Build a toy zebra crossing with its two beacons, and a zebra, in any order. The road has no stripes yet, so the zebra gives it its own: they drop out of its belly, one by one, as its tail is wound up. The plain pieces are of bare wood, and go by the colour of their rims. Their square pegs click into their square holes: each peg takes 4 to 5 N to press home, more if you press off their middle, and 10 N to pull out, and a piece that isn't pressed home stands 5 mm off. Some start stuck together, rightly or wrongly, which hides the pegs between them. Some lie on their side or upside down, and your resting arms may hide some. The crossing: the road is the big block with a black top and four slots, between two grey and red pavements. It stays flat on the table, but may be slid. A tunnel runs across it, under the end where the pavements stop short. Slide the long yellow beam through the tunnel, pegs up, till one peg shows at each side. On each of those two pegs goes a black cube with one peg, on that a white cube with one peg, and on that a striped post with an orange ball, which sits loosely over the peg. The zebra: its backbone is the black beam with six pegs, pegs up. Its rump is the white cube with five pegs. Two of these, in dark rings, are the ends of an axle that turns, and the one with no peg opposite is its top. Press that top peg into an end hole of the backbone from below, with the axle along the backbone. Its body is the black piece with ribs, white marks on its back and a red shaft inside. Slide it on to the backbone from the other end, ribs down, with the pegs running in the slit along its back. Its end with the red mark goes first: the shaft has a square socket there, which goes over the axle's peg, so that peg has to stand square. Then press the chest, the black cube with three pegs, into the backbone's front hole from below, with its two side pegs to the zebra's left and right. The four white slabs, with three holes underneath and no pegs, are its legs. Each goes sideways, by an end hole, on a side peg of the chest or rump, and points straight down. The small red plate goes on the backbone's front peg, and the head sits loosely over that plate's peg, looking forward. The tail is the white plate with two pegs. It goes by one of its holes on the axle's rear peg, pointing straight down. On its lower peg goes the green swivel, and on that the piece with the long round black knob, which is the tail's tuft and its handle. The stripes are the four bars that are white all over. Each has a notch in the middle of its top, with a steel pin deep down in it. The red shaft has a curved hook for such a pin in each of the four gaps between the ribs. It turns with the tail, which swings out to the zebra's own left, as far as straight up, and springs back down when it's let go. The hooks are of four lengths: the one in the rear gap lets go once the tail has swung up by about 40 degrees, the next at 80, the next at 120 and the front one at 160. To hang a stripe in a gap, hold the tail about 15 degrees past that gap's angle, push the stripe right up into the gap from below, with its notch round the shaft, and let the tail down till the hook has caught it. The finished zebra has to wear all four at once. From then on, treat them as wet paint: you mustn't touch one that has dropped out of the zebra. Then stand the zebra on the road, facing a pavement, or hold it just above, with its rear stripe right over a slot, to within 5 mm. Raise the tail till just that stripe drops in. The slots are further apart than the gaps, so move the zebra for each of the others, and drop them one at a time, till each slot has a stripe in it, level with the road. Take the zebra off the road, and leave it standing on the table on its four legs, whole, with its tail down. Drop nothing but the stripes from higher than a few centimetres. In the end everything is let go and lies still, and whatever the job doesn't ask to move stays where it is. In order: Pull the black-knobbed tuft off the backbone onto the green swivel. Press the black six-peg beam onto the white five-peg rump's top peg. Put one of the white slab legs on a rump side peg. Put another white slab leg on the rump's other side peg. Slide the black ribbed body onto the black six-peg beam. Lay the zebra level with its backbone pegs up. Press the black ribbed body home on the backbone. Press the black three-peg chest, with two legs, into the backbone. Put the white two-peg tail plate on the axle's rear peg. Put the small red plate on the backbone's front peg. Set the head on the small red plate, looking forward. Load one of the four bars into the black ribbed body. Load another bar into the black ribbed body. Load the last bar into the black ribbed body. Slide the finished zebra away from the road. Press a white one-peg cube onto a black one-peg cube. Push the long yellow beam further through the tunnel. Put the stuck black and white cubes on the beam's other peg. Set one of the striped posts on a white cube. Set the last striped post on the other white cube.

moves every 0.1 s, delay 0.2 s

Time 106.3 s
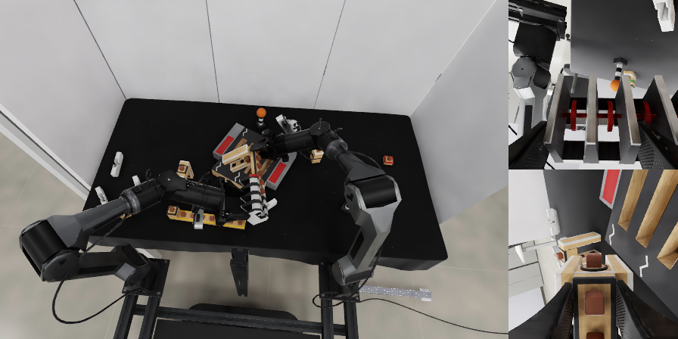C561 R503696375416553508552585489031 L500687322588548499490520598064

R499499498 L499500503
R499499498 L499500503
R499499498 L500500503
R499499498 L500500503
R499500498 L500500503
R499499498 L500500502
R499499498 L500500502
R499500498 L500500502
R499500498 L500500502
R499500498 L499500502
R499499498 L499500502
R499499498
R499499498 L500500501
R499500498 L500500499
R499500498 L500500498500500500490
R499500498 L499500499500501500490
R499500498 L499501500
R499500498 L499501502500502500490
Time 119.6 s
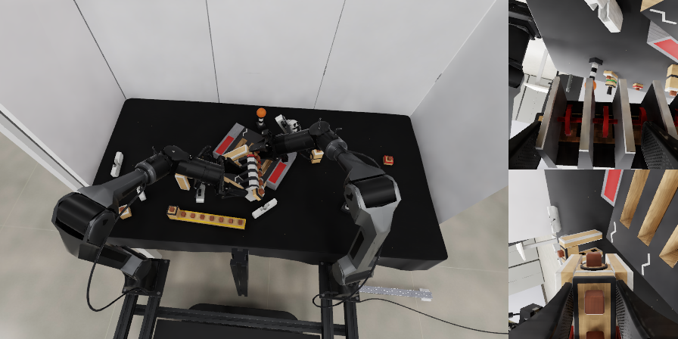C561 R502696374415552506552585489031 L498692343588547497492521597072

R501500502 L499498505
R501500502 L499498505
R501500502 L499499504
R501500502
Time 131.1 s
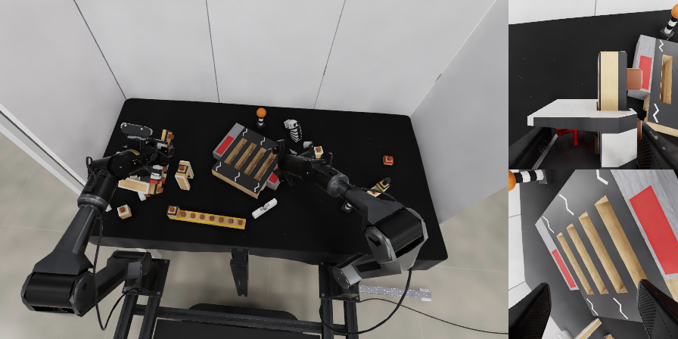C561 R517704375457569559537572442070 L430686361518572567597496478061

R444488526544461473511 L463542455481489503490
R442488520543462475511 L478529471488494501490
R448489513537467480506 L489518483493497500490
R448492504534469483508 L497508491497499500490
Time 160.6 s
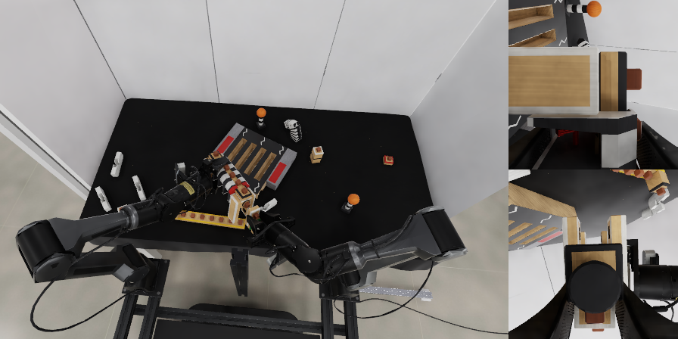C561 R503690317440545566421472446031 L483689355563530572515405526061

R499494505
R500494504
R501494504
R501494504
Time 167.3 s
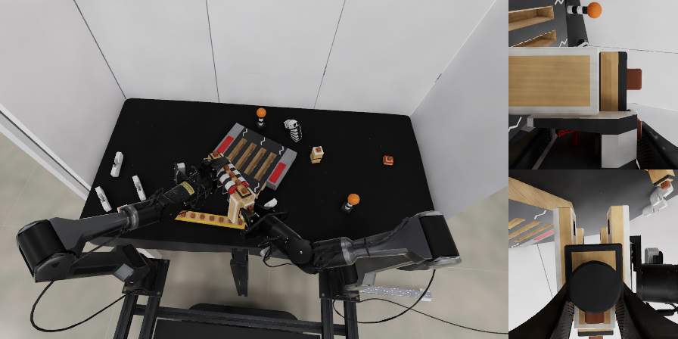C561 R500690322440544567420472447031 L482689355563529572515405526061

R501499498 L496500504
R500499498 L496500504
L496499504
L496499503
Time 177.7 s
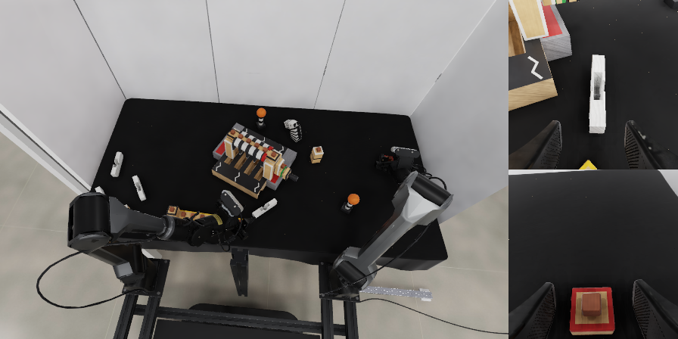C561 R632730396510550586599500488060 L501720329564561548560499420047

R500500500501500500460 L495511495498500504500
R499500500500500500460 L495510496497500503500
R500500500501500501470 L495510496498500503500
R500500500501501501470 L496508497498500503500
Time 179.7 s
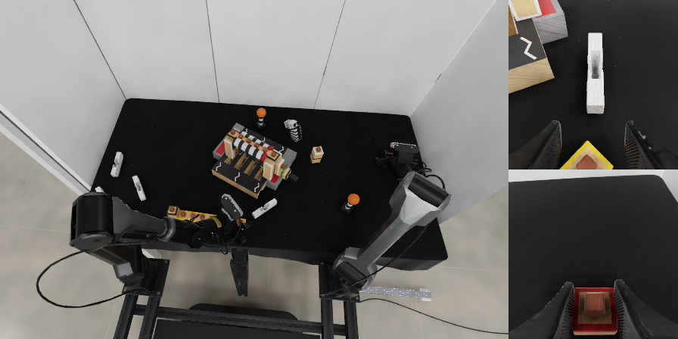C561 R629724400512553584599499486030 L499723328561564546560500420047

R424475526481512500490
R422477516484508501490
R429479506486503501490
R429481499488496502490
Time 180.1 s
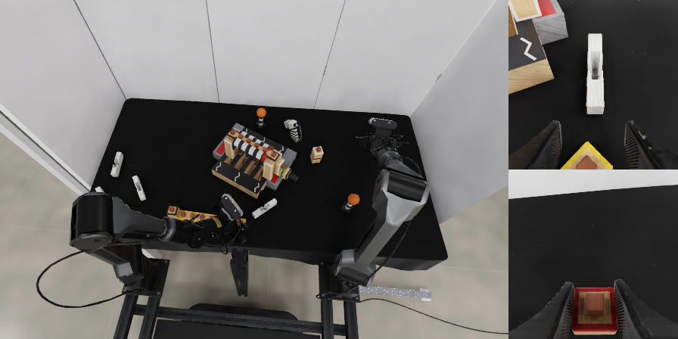C561 R606717411521566572597493477030 L499723328561564546560500420047

R424481496489490502490
R416480494490484504490
R411479492491480505490
R411478488493477506490
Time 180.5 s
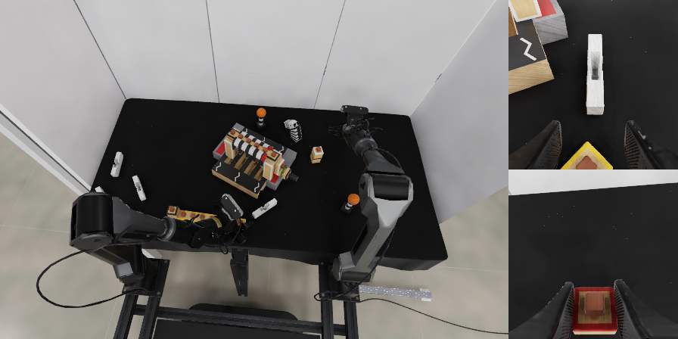C561 R581711412514575564599493487030 L499723328561564546560500420047

R411476486495475507490
R412474483497472507490
R412472482499471507490
R413469479502469507490
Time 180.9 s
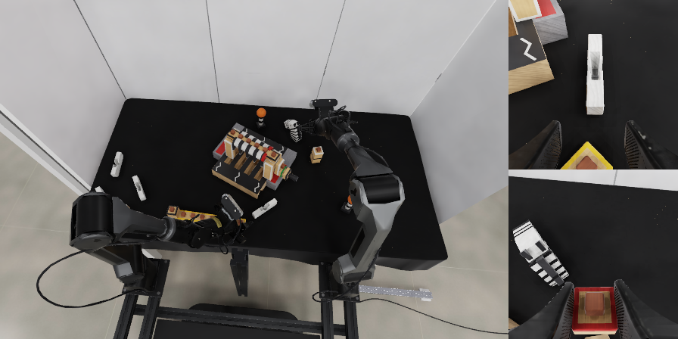C561 R552705409492579560599500514030 L499723328561564546560500420047

R413467478504468508490
R414464476507467508490
R414462474509467509490
R415462474512467510490
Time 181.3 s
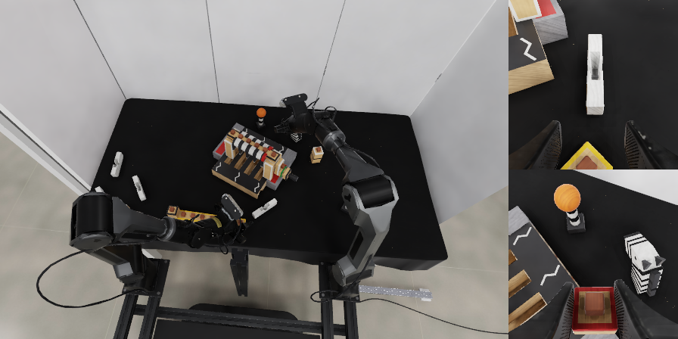C561 R523696404465576555588506547030 L499723328561564546560500420047

R416463474515467510490
R423476480516471510490
R431488486516475509490
R452501494512484507490
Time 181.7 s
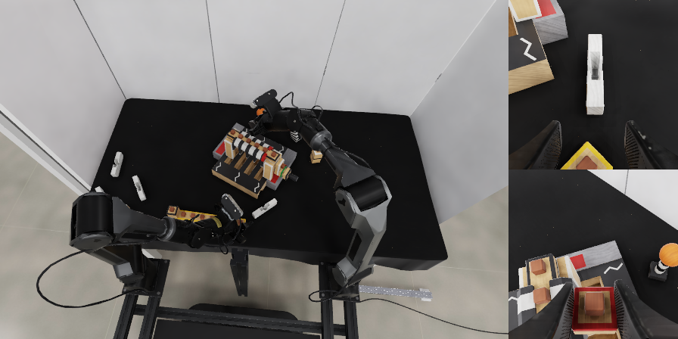C561 R496685396439563547564505576030 L499723328561564546560500420047

R470509499508491505490
R485508501505496503490
R494507501502499502490
R498504500
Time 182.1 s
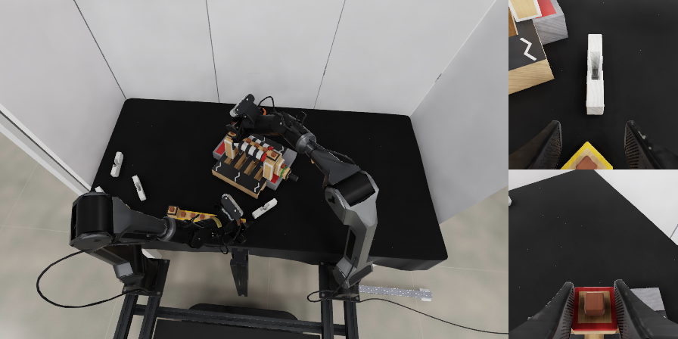C561 R483687395428554544552500585030 L499723328561564546560500420047

R500502499
hold
R500501498
hold
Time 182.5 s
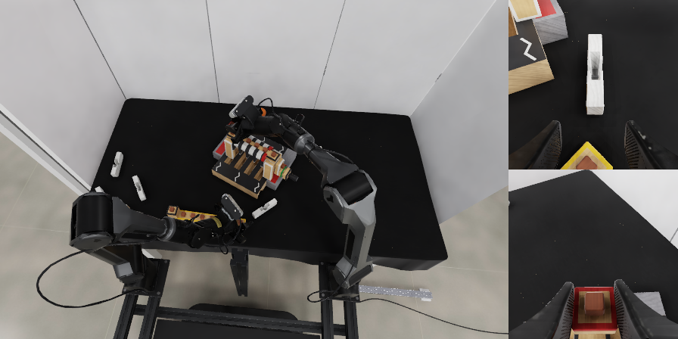C561 R483688395428554544552499585030 L499723328561564546560500420047

hold
hold
hold
hold
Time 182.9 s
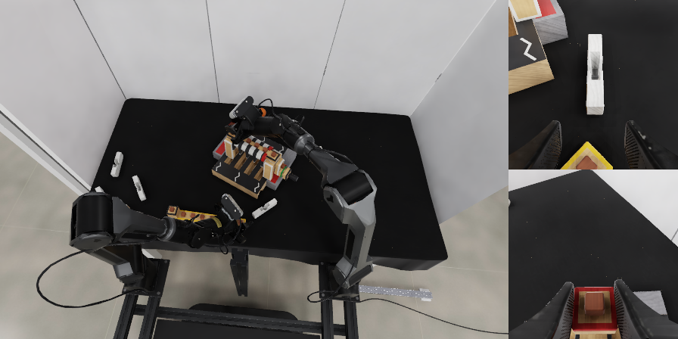C561 R483689395428554544552500585030 L499723328561564546560500420047

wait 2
R500499500
R500500500
R500502500
R500503501
R501504501
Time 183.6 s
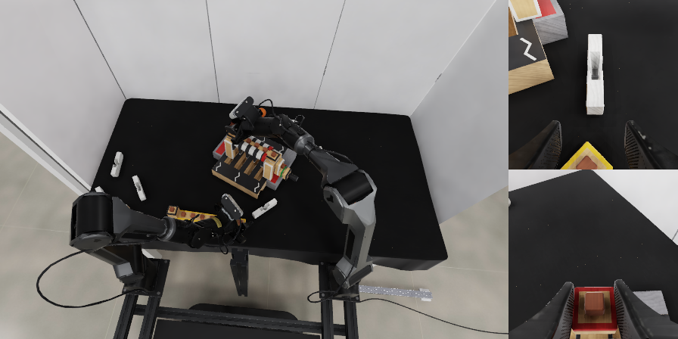C561 R483689395428553544552500585030 L499723328561564546560500420047

R501504501
R500505500
R500506500
R500506500
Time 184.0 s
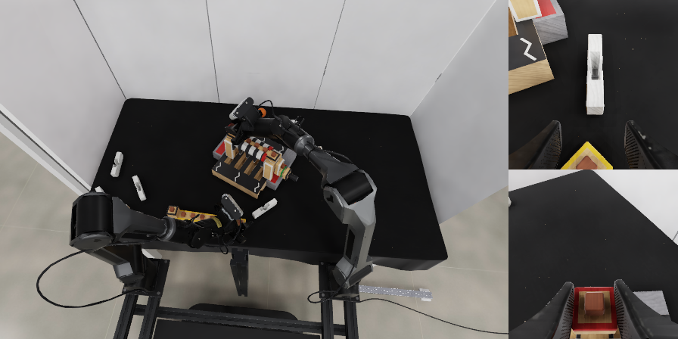C561 R483690395428553544552500585030 L499723328561564546560500420047

R500506501
R500505501
R500505501
R500505501
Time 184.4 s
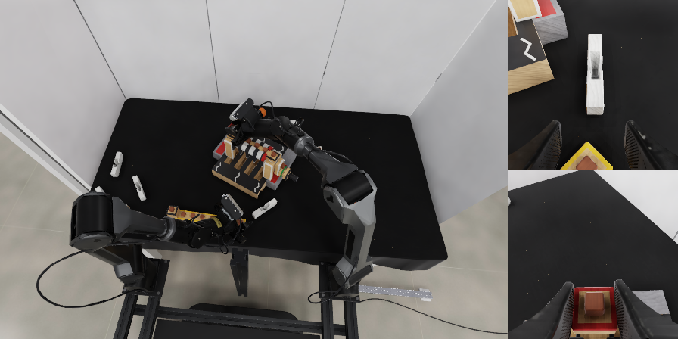C561 R483690395428553544552500585030 L499723328561564546560500420047

R500505500
R500505500
R500505500
R500504501
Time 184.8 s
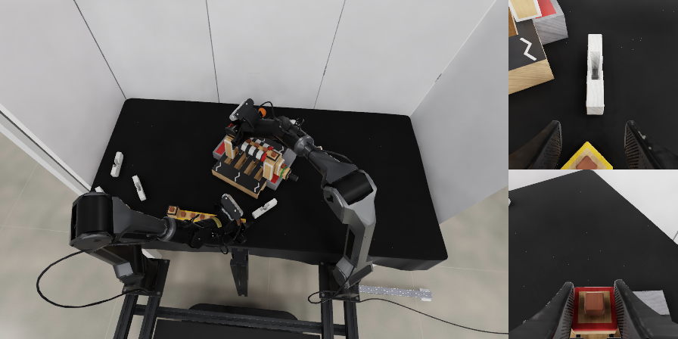C561 R483691395428553544552500585030 L499723328561564546560500420047

R500504501
R500503500
R499503500
hold
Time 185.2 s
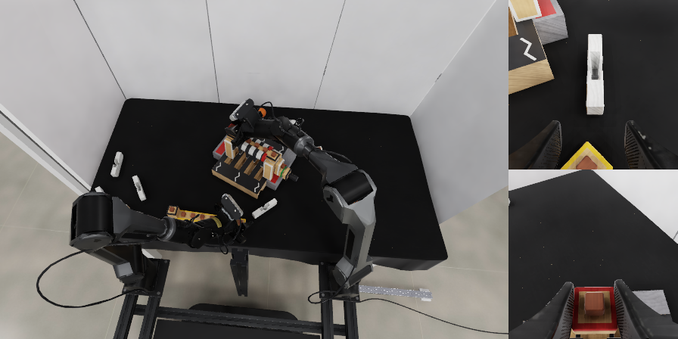C561 R483691395428553544552500585030 L499723328561564546560500420047

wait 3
R500500499
R500502499
R500507499499499499490
R501511499
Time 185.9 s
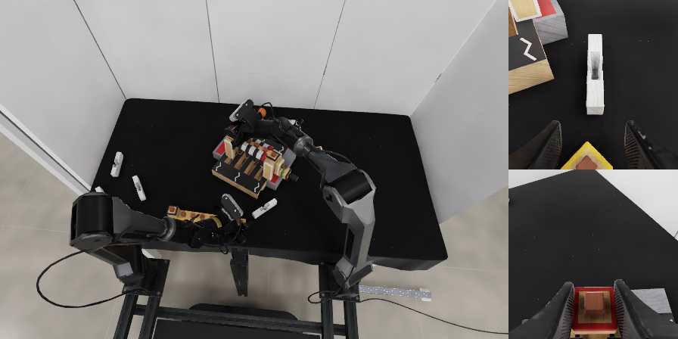C561 R482692395428553544552500585030 L499723328561564546560500420047

R500515498498500499490
R500520498497500498490
R501521498496500498490
R501522498496500498490
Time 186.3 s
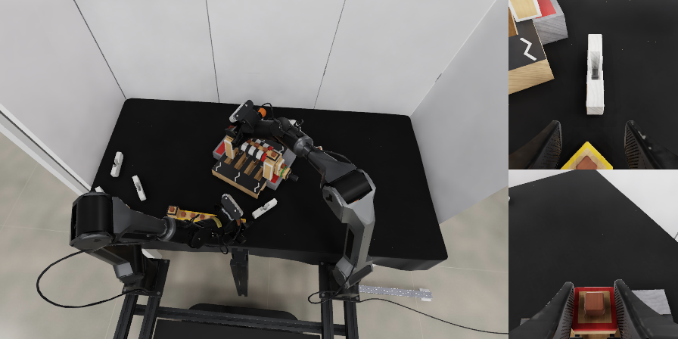C561 R482692395427553544552499586030 L499723328561564546560500420047

R501521498496500498490
R501521498496500498490
R501520498496500497490
R501520498496500497490
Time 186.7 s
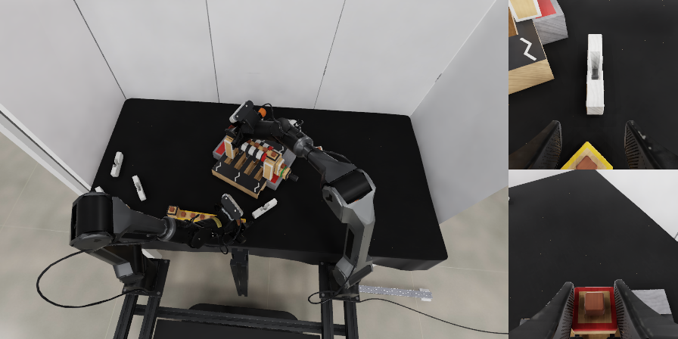C561 R482693395427553544552499586030 L499723328561564546560500420047

R501520498496500498490
R501520498496500498490
R501519498496500498490
R501517498497500498490
R501515498498499497490
R501515498499500497490
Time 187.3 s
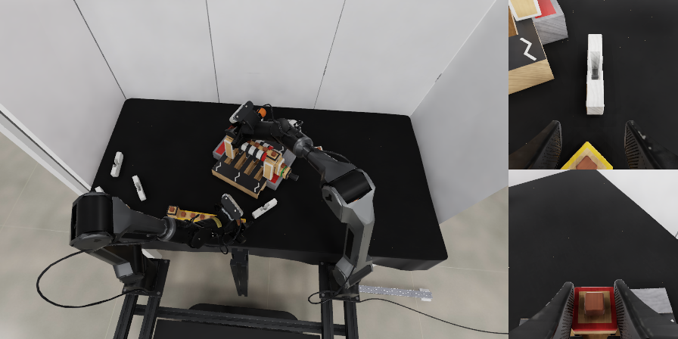C561 R482693395427553544552500585030 L499723328561564546560500420047

R501515498498500496490
R501515498497500495490
R502515498495500496490
R502515498494499497490
R501514498495498500490
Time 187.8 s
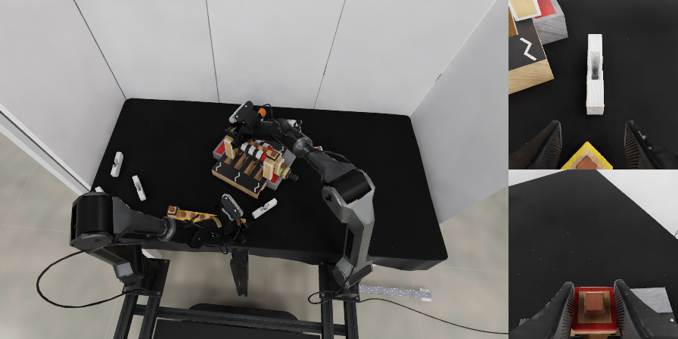C561 R482693395429554545553500585030 L499723328561564546560500420047

R501514498496498502490
R502515497497499501490
R502514497498499501490
R502512498498500499490
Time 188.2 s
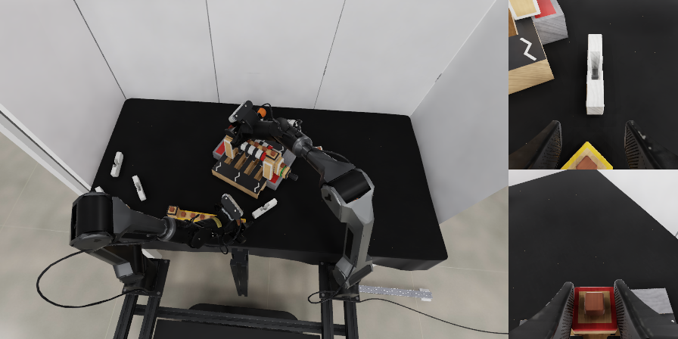C561 R482693395427552544552500586030 L499723328561564546560500420047

R502510498498500498490
R501503498499501498490
R501497499500501500490
R501493500
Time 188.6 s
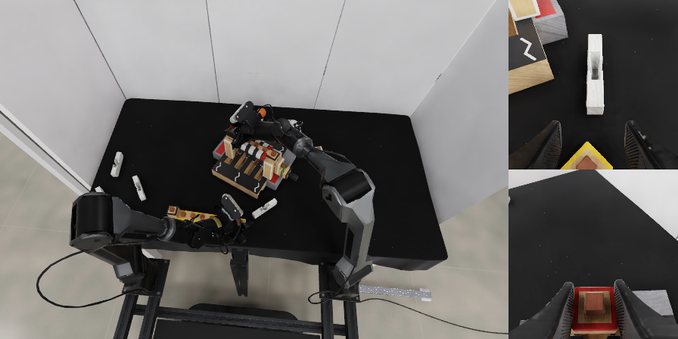C561 R482693395427552544552500586030 L499723328561564546560500420047

R501489501502501501490
R500488501
R500488501
R501488502
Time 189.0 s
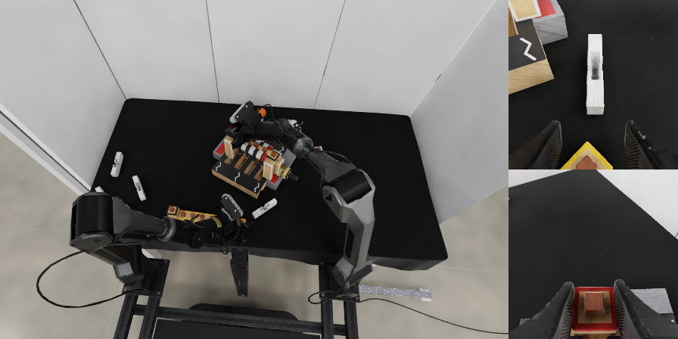C561 R482693395427553544552500586030 L499723328561564546560500420047

R501488501
R500488501
R500489501
R500489501
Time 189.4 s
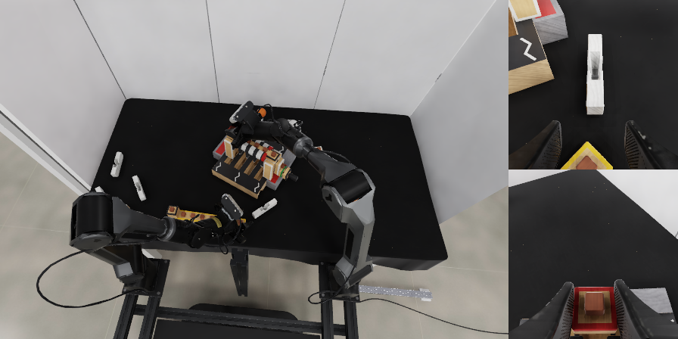C561 R482693395428553544552500585030 L499723328561564546560500420047

R500489501
R500490501
R500490501
R500491501
R500491501
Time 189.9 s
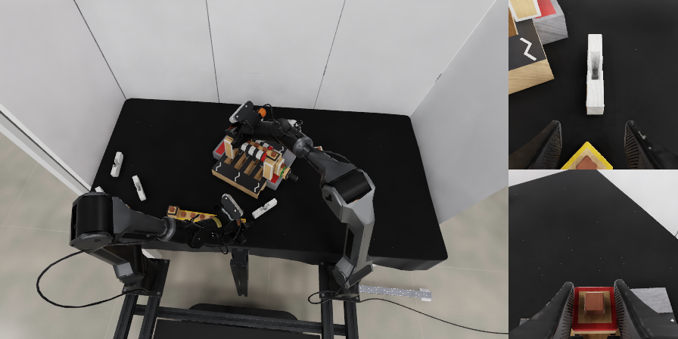C561 R482693395428553544552500585030 L499723328561564546560500420047

R500492501
R500492501
R500493500
R499493500
R500494500
R500495501
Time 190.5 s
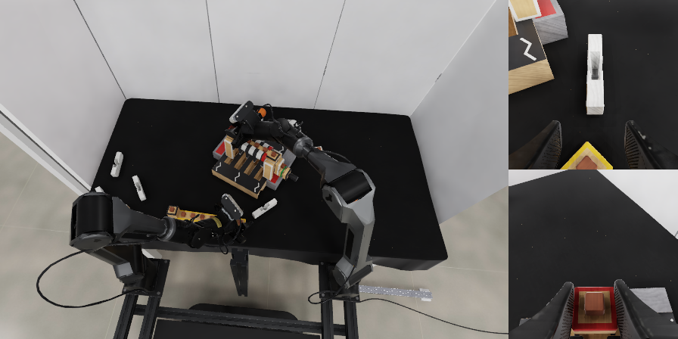C561 R482693395428553544552500585030 L499723328561564546560500420047

R500496501
R499497500
R499497500
R500498501
R500498501
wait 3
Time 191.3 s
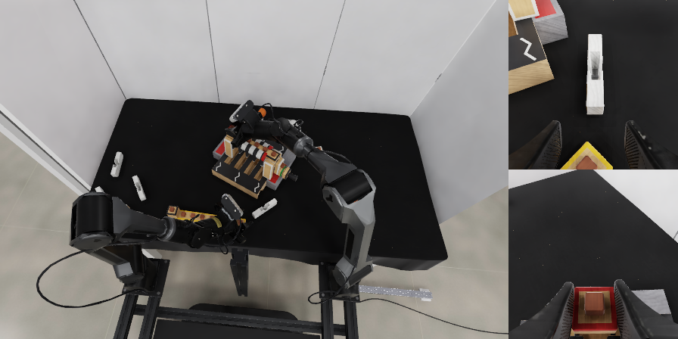C561 R482692395428552545552499585030 L499723328561564546560500420047

hold
R500501500
hold
R500503500
R500505500499500500490
R500507499498500500516
R500508499498500499516
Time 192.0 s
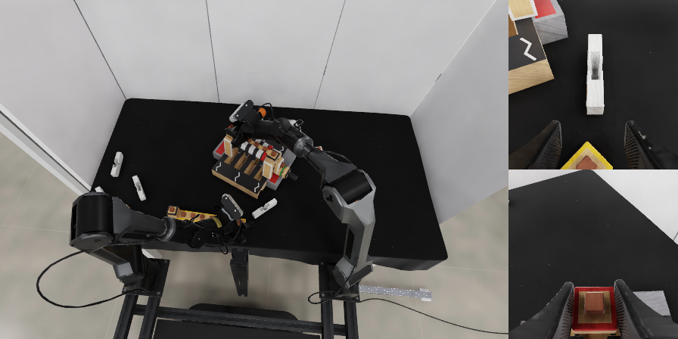C561 R482692395427552545552499586030 L499723328561564546560500420047

R501508499498500499514
R501511499
R506511495497500498500
R511508492497500498500
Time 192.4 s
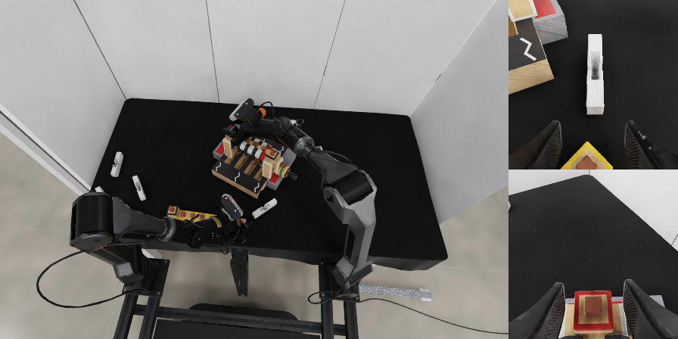C561 R482689395427550546552499585045 L499723328561564546560500420047

R521503492497500497500
R529501493496500497500
R535506500495501494500
R538512506495502492500
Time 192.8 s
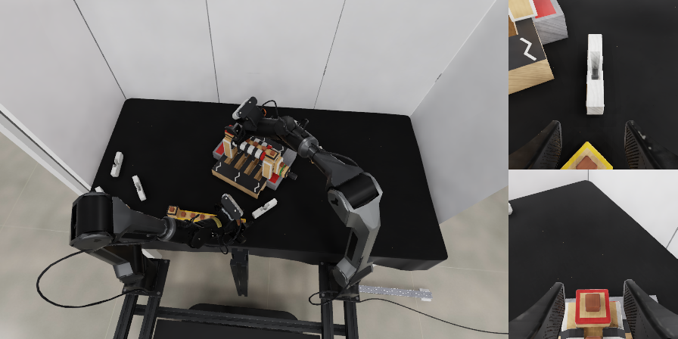C561 R486684394426548547553497585045 L499723328561564546560500420047

R540522511494503490500
R542527515494504490500
R542530515494504491505
R543532515494505491505
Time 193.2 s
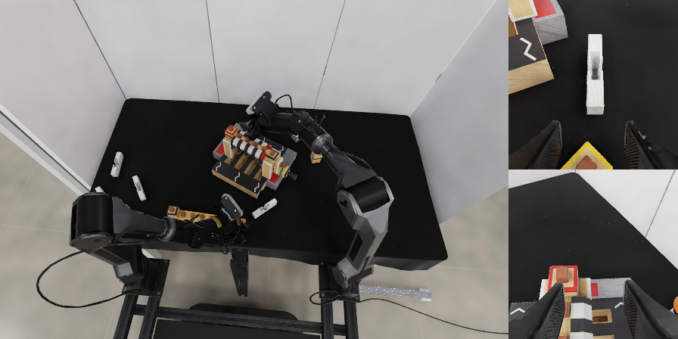C561 R499683397432554549556495583045 L499723328561564546560500420047

R543535514493505491506
R544539512491506491500
R549545512489507491505
R554550512487509491500
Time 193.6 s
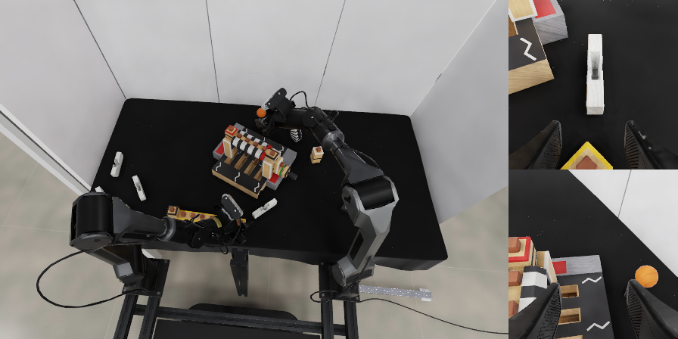C561 R512686403439558553561491579052 L499723328561564546560500420047

R559556512485511492500
R561560511484512492500
R558561509484512494500
R553561507485512495500
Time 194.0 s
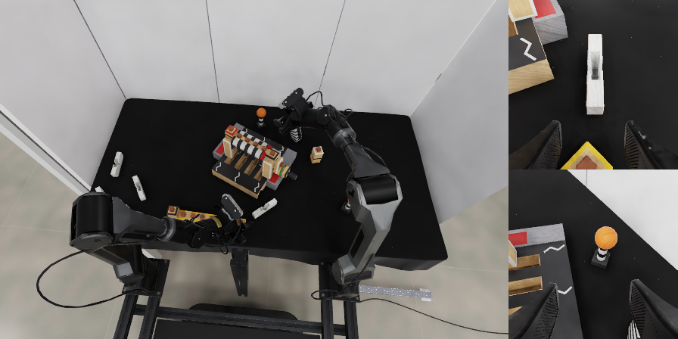C561 R530694409449566556569492572055 L499723328561564546560500420047

R543558505486510497500
R534556504488508498500
R523547502490505498500
R515539500492503499500
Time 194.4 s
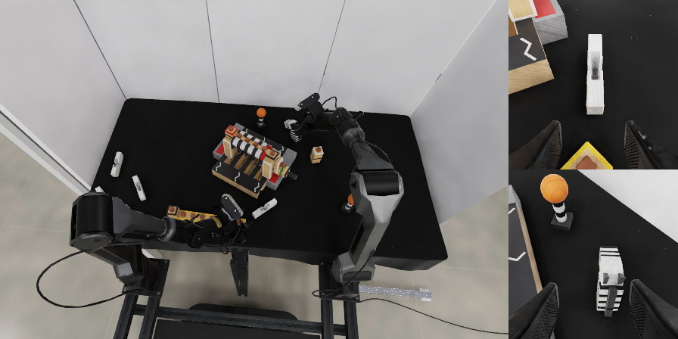C561 R544706413458572555577497564055 L499723328561564546560500420047

R508531497493502499500
R505525496495501499500
R504522496495501499500
R503522495495500499500
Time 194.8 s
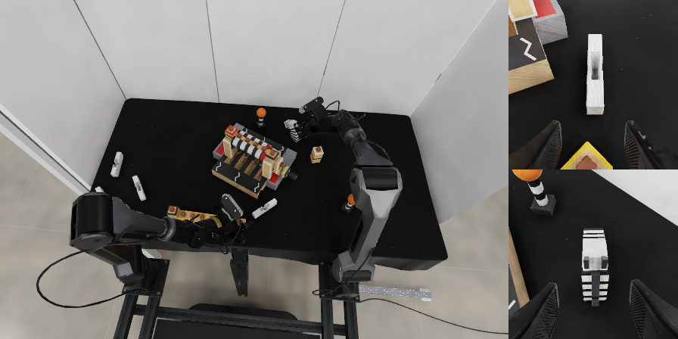C561 R547711414460574554579498562055 L499723328561564546560500420047

R503522494494500500500
R503522494494500500500
R503519494495501500500
R502513495496500500500
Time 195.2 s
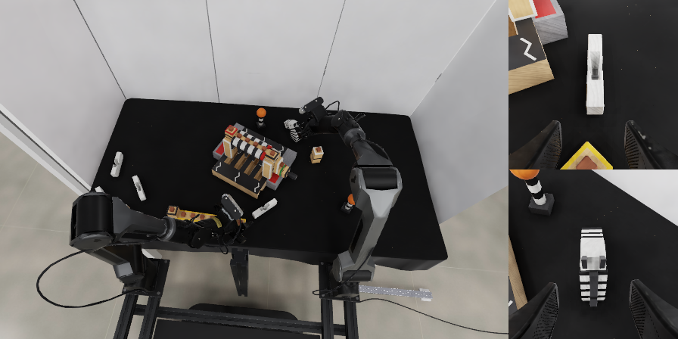C561 R547713414460575553579498562055 L499723328561564546560500420047

R500506498
hold
hold
hold
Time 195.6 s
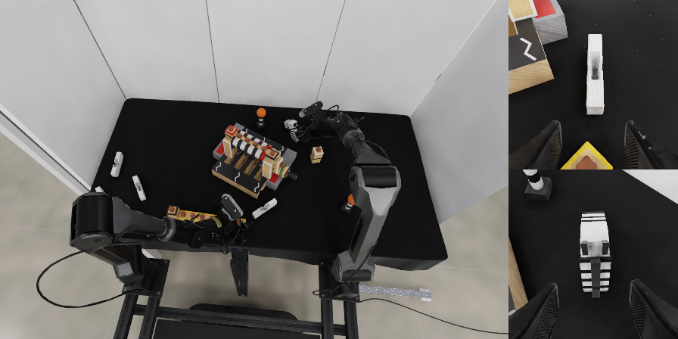C561 R548716413460577551579500561055 L499723328561564546560500420047

hold
R498501502 L506505503
R497504505 L512509507
R493511510 L516513511
R489516514 L518513514
